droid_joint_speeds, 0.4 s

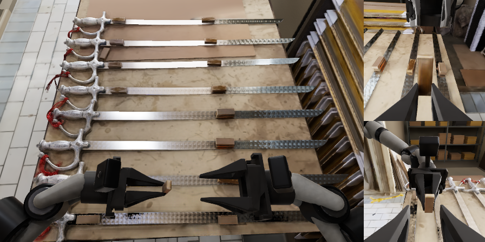R joints -8 53 -34 -96 44 -28 -69, 387 -77 159, -1 100 0, 100 1 0, 35. L joints -12 45 -40 -95 26 -17 -55, 394 8 104, 1 -98 -21, -100 -1 2, 15. Camera 313 -33 552, 45 0 -89, 0 -100 0

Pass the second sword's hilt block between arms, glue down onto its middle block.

[0.01, -0.06, -0.01, 0.01, -0.05, 0.01, 0.03, 0.61, 0.18, -0.24, 0.11, 0.21, 0.14, -0.30, -0.23, 0.91]
